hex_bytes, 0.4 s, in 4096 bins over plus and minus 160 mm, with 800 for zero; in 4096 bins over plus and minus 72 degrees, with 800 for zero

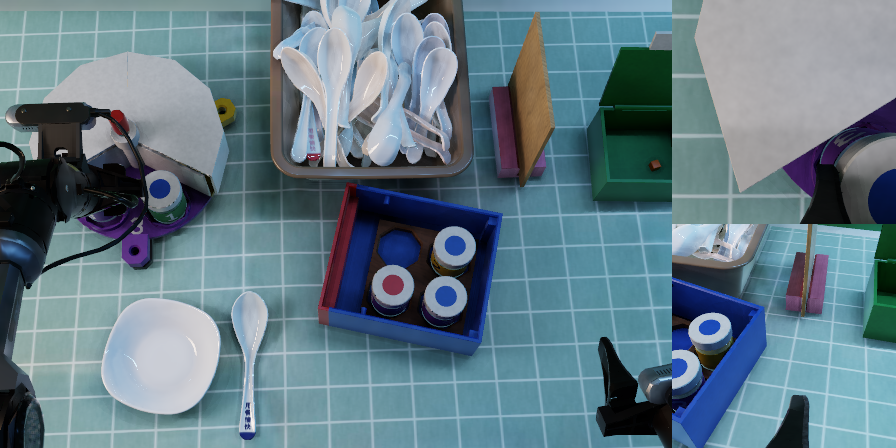R 292 843 176, -17 48 86, 98 -1 19, 69. L -275 952 377, -2 93 38, 100 0 4, 47. Camera 1034, 0 94 33, 100 0 0

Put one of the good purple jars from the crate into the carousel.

8008008008008008004B38047FA7F5800800800FB7
